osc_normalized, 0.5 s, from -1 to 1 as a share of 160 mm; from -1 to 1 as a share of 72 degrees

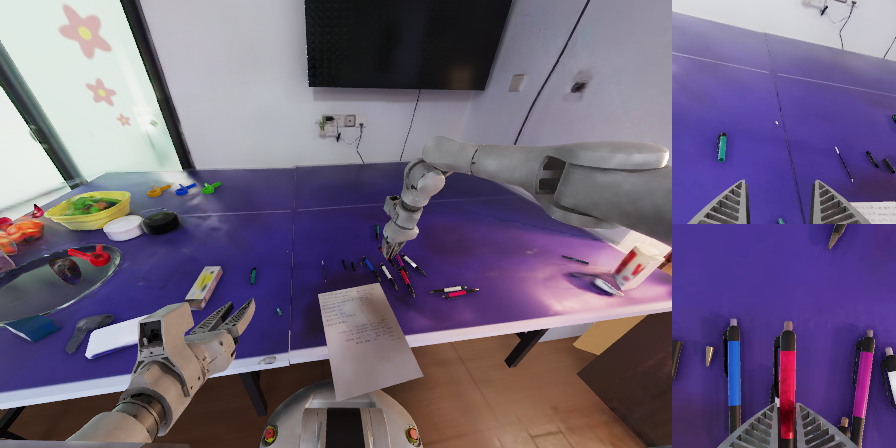R 509 -164 76, 24 8 -97, 30 -95 -1, 9. L 213 237 177, 92 -7 -40, 3 -97 23, 43. Base. Camera -112 27 610, 84 0 -55, 0 -100 1

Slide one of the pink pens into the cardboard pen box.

[-0.221, 0.186, 0.074, -0.001, -0.008, 0.277, 1.00, 0.103, -0.159, -0.083, 0.205, -0.029, -0.183, 0.46, 0.000, 0.000, 0.000]
